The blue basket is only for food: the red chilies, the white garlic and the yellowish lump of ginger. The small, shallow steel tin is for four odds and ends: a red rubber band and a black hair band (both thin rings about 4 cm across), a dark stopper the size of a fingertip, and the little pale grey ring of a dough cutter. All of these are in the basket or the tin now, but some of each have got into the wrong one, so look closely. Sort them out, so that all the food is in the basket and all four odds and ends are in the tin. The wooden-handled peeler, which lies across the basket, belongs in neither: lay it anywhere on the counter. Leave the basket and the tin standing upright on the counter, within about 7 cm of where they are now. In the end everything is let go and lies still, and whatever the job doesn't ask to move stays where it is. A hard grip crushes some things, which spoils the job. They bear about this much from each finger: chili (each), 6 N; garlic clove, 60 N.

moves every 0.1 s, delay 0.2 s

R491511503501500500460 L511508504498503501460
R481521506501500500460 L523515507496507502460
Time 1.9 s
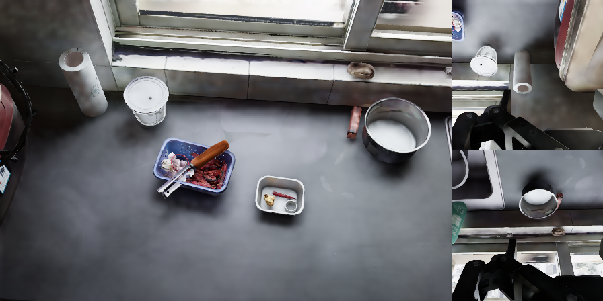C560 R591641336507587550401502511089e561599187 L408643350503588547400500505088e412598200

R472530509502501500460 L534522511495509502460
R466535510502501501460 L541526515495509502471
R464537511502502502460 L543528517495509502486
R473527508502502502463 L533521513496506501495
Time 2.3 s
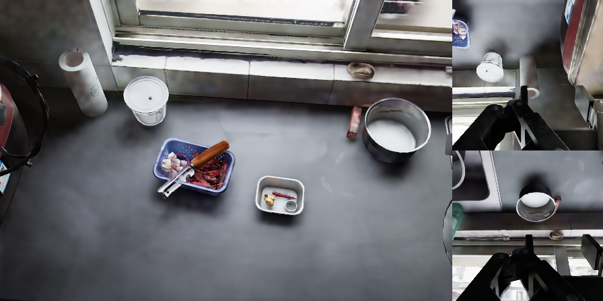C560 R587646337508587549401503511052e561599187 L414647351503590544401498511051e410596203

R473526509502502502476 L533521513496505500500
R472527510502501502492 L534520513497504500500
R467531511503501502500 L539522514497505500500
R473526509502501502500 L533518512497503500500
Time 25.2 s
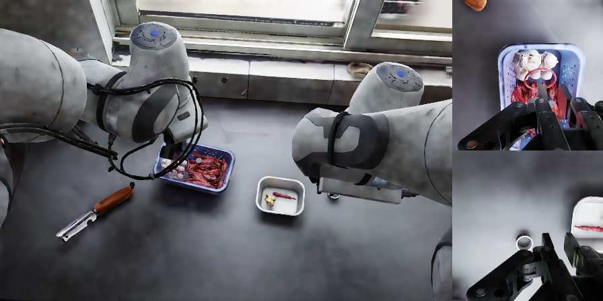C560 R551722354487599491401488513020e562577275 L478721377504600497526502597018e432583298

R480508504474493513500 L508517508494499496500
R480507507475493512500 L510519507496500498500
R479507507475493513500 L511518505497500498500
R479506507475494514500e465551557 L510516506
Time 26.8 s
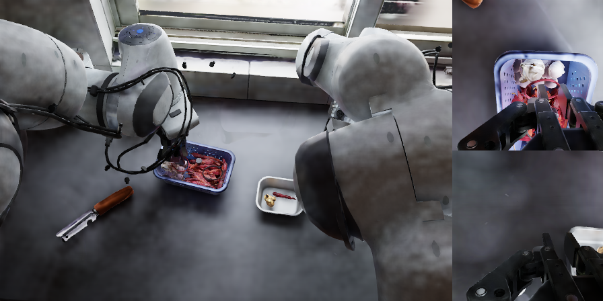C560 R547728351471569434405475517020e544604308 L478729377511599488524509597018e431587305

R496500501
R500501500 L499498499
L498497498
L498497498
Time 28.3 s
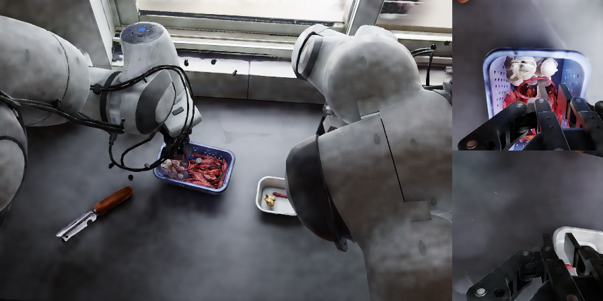C560 R544727352468567433406471516020e542605308 L479730379512599488524509597018e431588307

hold
hold
hold
hold
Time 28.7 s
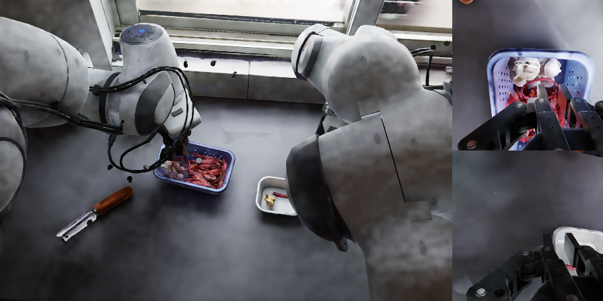C560 R543727352468567433406471515020e542605308 L479730378512599488524509597018e431588306

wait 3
R499504499
R498507499
R497511499 L500501501
R497515500
R498516501
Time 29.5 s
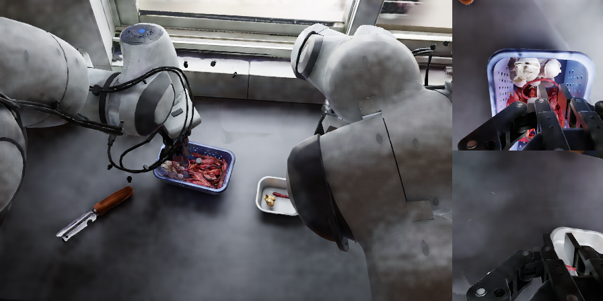C560 R543727352468567433406470515020e543605308 L479730378511599488525509596018e431587306

R500518501e489512505 L500502501
R501519502e487514505 L501502501
R502518503 L501502501
R503518503501499497500 L501502501
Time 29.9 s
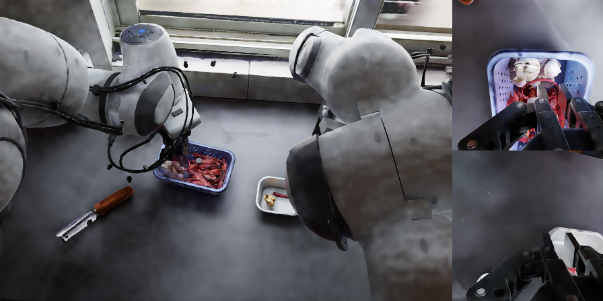C560 R541728352466566433406469517020e542606309 L479730378511599488525509596018e431587306

R503517504502498497500 L501503501
R503516505502498498500 L501503501
R503515505502498498500 L501503501
R504513505502498498500 L501503501
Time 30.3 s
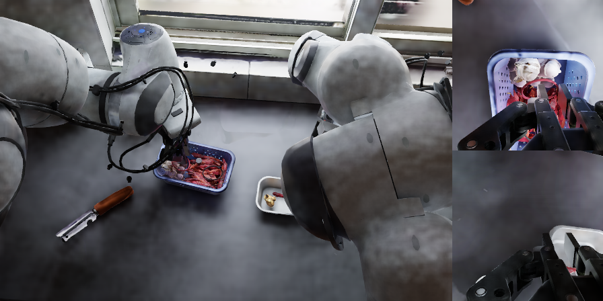C560 R540730351466566433406469518020e541607310 L479730378511599488525509596018e431587306

R504513504502497498500 L501503501
R504512504502497498480 L501503502500500500482
R504511504502497498480 L501502502500500500482
R504511504502497498481 L501501503500500500483
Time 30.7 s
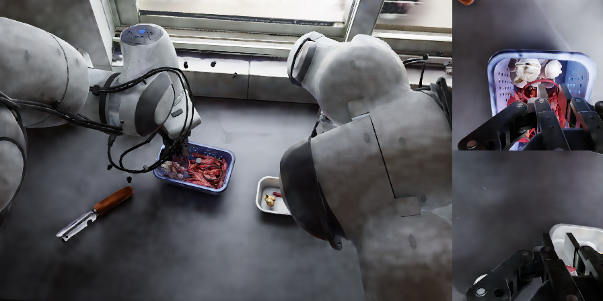C560 R540731351466566433406470518020e541608310 L478730378511599488525509596018e431588306

R504511504502497498500 L501500503500499500493
R504511504502498498500 L501499503500499500493
R504511503502498498500 L501499503500499500493
R504511503 L501500502
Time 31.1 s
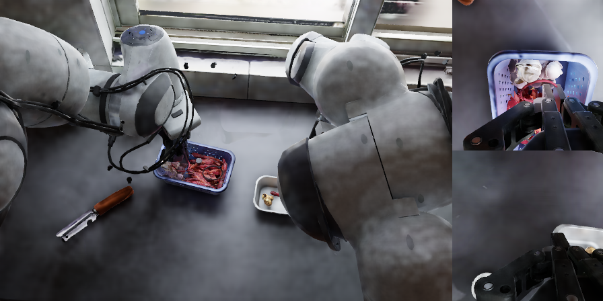C560 R540731352467566433406470517002e540608310 L478730378511599488525509596007e431588307

R504511503
R504511503
R504511503
R504511503
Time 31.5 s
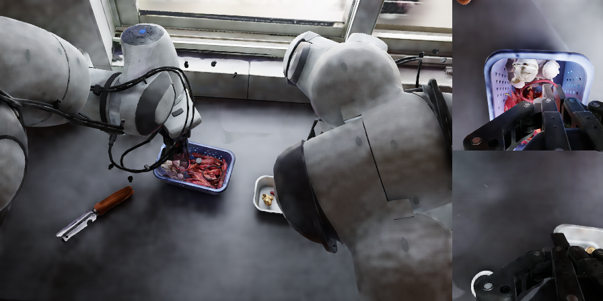C560 R540731352468567433406470516002e539608310 L479730378511599488524509597007e431588307

R504511503
R504511503
R504511502
R504511502
R504511502
R504511502
R504511502
R504511502
R504511502
R504511502
R504511502
R504511502
R504511502
R502511504501500499518
R499511506501500499518
R499511506501500499518
R499507503500500499506
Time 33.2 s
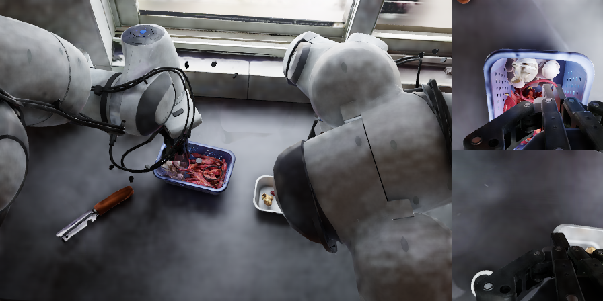C560 R540732352468567433406470516008e539609310 L479731378511599488524509597006e431588307

R499503501
hold
R499497500
R499497500
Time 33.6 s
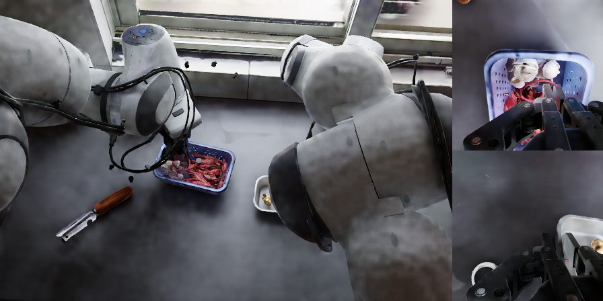C560 R540735353469568433405472515020e538611311 L479731378511599488524509597006e431588307

R499497500
R499497500
R499497499
R499497499
R500497499
R500497499
R499497499
R499497499
R499498499
R500498498
R500499498
R500499497
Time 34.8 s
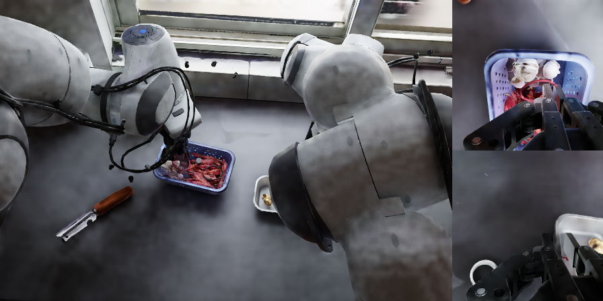C560 R540734354469568434405471515020e538611311 L479731378511599488524509597006e431588307

R500500497
R500500497499500500480
R500499498499500500480
R500499498499500500481
hold
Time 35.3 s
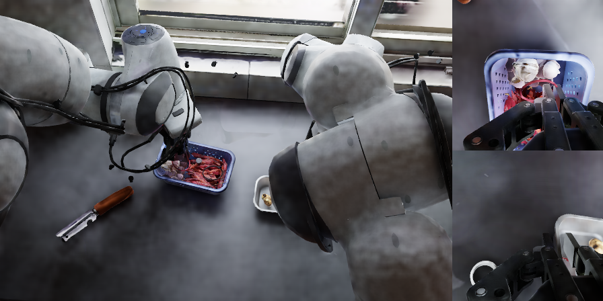C560 R540734354469568434405471515012e538610311 L479731378511599488524509597006e431588307

hold
hold
hold
hold
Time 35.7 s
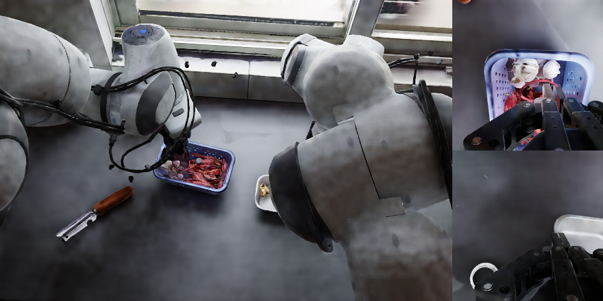C560 R540734353468568433406471515003e538610311 L479731378511599488524509597006e431588307

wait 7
L500488500
L500477500
R501496501 L497463500
R501493501 L494454500
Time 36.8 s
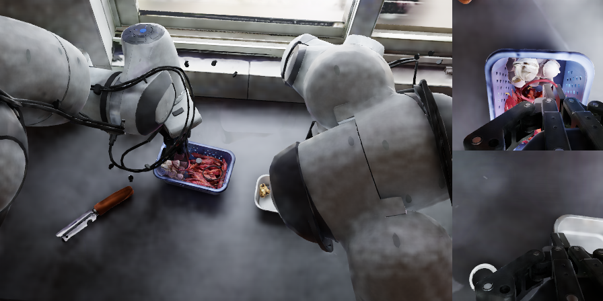C560 R540734353468567433406471516003e539610311 L479729378511599487524510597006e431587306

R501489501 L491450500
R499480502501500499498 L478459499
R498472503501501499498 L467470499
R497466504501502498498 L458480498
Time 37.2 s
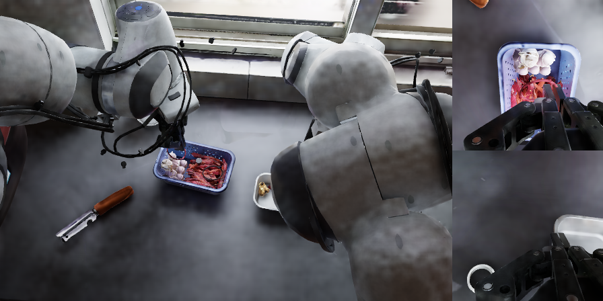C560 R539732353467567434406470516003e539609310 L477717379509599488525510596006e429583299

R499473502e496486487 L467491496500501497494
R492473504503506496498e493482482 L467498495500502497494
R485474506505510494498 L466502494500502496495
R479476506505512495498 L467503494500503496495
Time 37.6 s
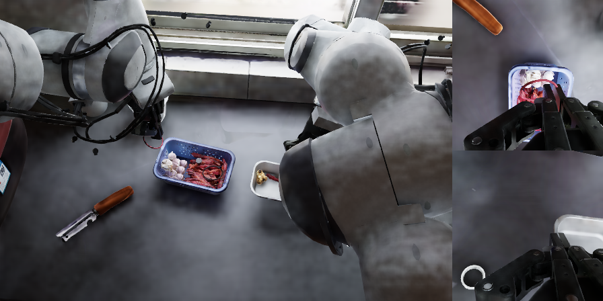C560 R537723356465568435407470519003e540605307 L465709380508599488522510597006e426579293

R468479511507516495498 L466503495500502496495
R462484515509520495498 L468502496500502496495
R469491512508517496498 L478501496500502496495
R466497511508517496498 L486501496500502496495
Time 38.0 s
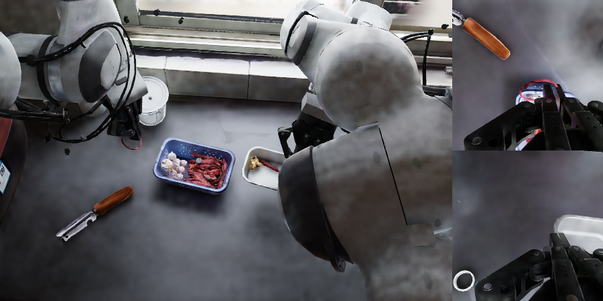C560 R531715359463572442408476529003e539599301 L454710380508599488522510597006e424579292

R463501513508518496498 L493501496500502496495
R464503514508517496498 L496501496500502496495
R461505513508516496498e481495480 L498501496501502496495
R461506513507515497498e479497481 L500500496501502496495
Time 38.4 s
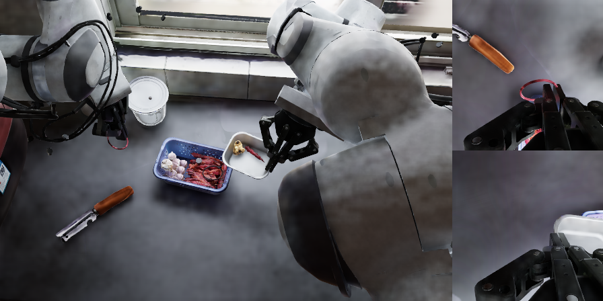C560 R519713363457578455413478544003e537594294 L448710380508599488522510597006e422578291

R463508513507514497498 L501500496501502496495
R471508512506511497498 L501500496501502496495
R476508511505509497498 L501501496501502496495
R481507510505508498498 L501501497501502496495
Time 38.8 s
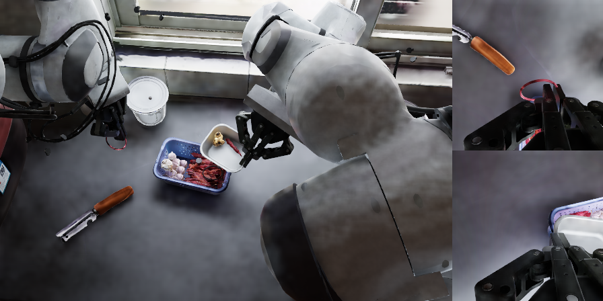C560 R508713366454581463418478553003e534593290 L448710380508599488522510597006e422578291

R484507510504507499498 L501501498501502497495
R486507509504506499498 L501501500501502498495
R488507508504505499498
R489508508504504499498 L502501501
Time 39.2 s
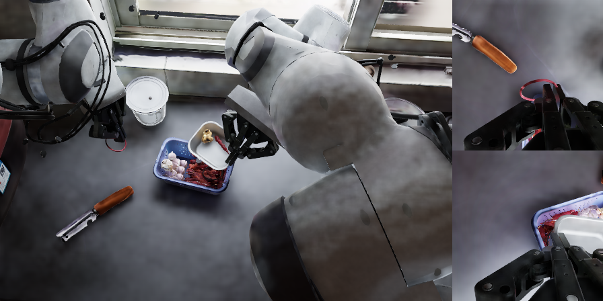C560 R502714367454583467421479558003e532593289 L448710379510599487524510597006e422578290

R488508507504504499498 L502500501
R488509507503504499498
R488509507503503499498
R491509507503503499498
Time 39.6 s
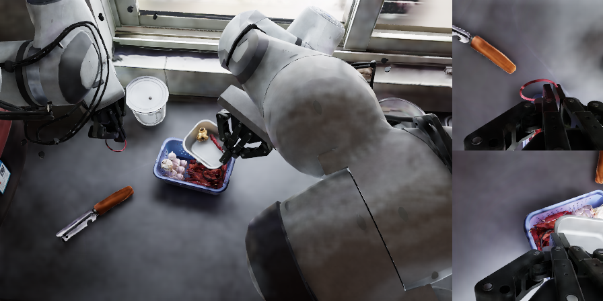C560 R499714368453583470423478560003e531593288 L448710379511599488525509596006e422578290

R494509508504502499498
R497508508503502499498
R498508508503502499498
R498508507503502499498
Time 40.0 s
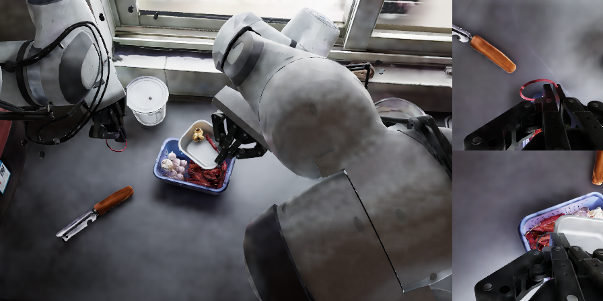C560 R497715368453583470423478560003e530593288 L448710379511599488525509596006e422578290

R498508507503502499498
R499508506503501499498
R500507504
R501504503
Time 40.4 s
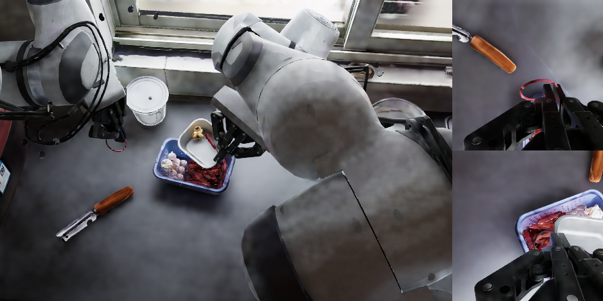C560 R497715369453584472424478561003e530593287 L448710379511599488525509596006e422578290

R501501502
R501499501
R501498501
hold
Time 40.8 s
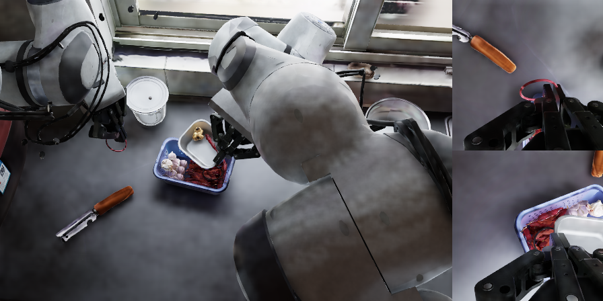C560 R497717370454585473424478562003e528594287 L448710379511599488525509596006e422578290

hold
hold
hold
hold
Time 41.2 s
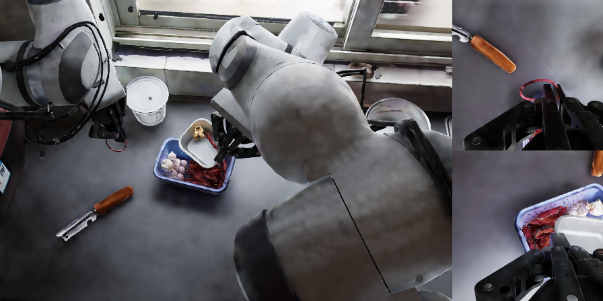C560 R497717370454585474424477561003e528594287 L448710379511599488525509596006e422578290

R499499499501500499498
R499499499502500497498
R498499499506500493498
R499499498510500490498
R499499495512501487498
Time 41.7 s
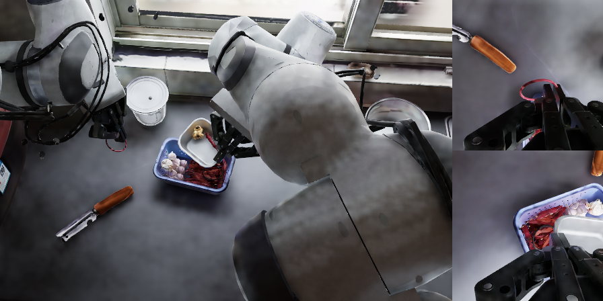C560 R497717371454585475424477560003e528594286 L448710379511599488525509596006e422578290

R500497492513501485498
R501495490513501485498
R501494490513501485498
R502495490513501485498
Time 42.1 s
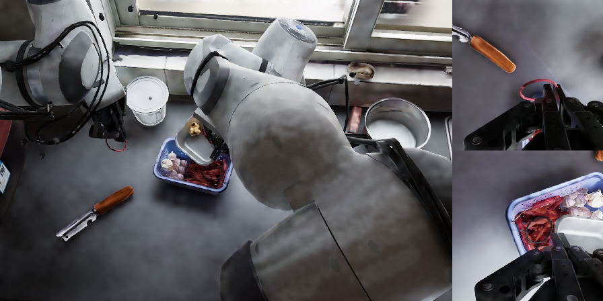C560 R495718372465593488421477557003e525592280 L448710379511599488525509596006e422578290

R503495490513502485498
R504496490514502485498
R504497491514502485498e491496468
R503498491514501485498e487500467
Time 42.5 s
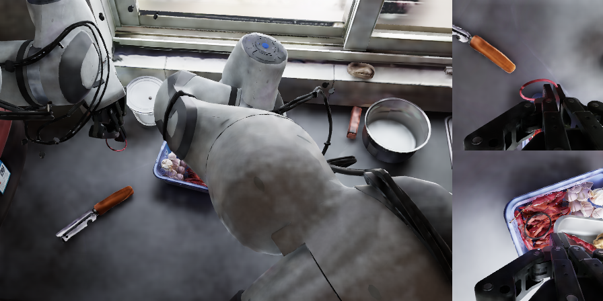C560 R493717372479598503418480554003e523590271 L448710379511599488525509596006e422578290

R504499492514501484498
R505501495516501482498
R506503498517502481498
R505505499519502479498
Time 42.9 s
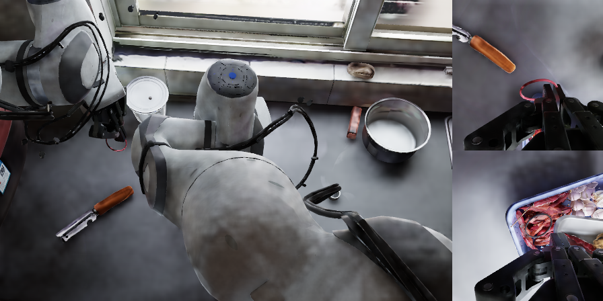C560 R492716369490598516416483551003e519589262 L448710379511599488525509596006e422578290

R505505500521502478498
R505505501523502477498
R506505502524502476498
R507504504525502476498
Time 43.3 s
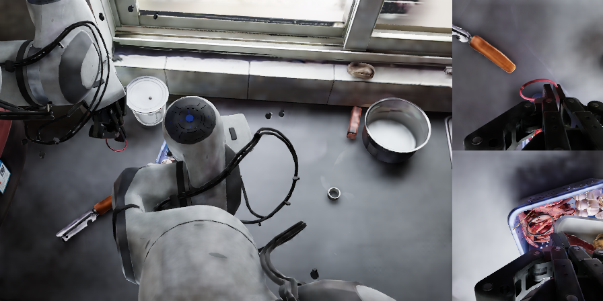C560 R490717366505595531414488549003e511595250 L448710379511599488525509596006e422578290

R508502505526502476498
R508499506527501476498
R508497506527501476498
R507494507526501476498
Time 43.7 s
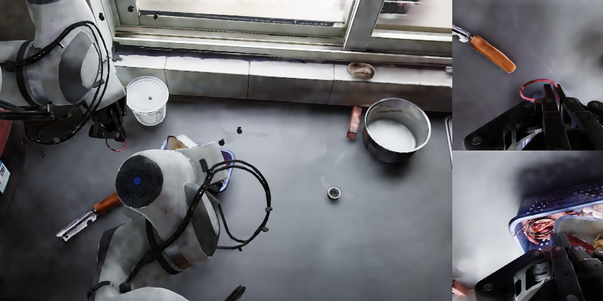C560 R488719364522585548412495548003e500610234 L448710379511599488525509596006e422578290

R507493507526502477498
R507492508521502481498
R507492509518502484498
R508492509512503489498
